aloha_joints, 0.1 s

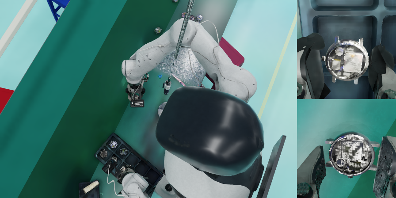R joints -1 -54 -38 -78 -62 -44 0, 372 -167 48, -16 33 -93, 90 44 0, 42. L joints 103 -54 -63 -120 67 23 -60, 263 204 55, 37 -9 -93, -24 -97 0, 35. Camera 176 90 1372, 10 -21 -97, -91 -43 0
[1.790, -0.947, -1.098, -2.102, 1.162, 0.393, -1.044, 0.29, -0.010, -0.950, -0.659, -1.353, -1.075, -0.773, 0.002, 0.35]

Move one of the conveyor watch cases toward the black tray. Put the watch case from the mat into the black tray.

[1.796, -0.955, -1.105, -2.102, 1.166, 0.389, -1.046, 0.20, -0.008, -0.949, -0.659, -1.355, -1.073, -0.768, 0.002, 0.21]
